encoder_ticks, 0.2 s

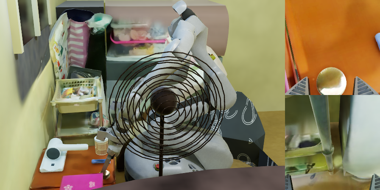R joints -67 1 0 -102 0 -55 0, 437 -218 -297, 51 2 -86, 0 -100 -2, 119. L joints -65 85 162 -90 -84 21 -11, 430 491 -148, 35 -14 -93, -22 -97 7, 68. Base. Camera 312 1911 742, -4 -94 -34, -100 4 0
1286,2059,2046,883,2051,1425,2046,119,1304,3018,3889,1024,1093,2288,1924,68,0,0,2048

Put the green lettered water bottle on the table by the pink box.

1286,2059,2046,883,2051,1425,2046,119,1298,2993,3863,1021,1067,2320,1940,69,0,0,2048
